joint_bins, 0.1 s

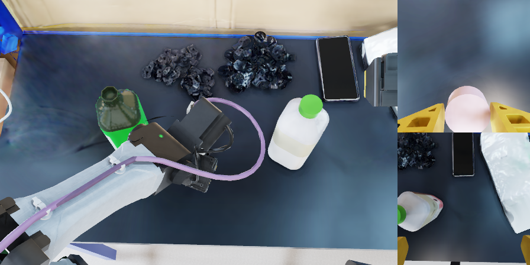R joints -12 77 97 -84 -6 -12, 272 -271 308, 44 1 -90, 1 -100 0, 93. L joints -42 86 50 -39 -5 -18, 230 43 63, 25 -11 -96, -40 -92 0, 34. Camera 1 -2 815, 37 4 -93, 1 -100 -4

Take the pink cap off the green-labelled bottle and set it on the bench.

128 128 128 128 128 128 255 127 130 126 131 128 128 60
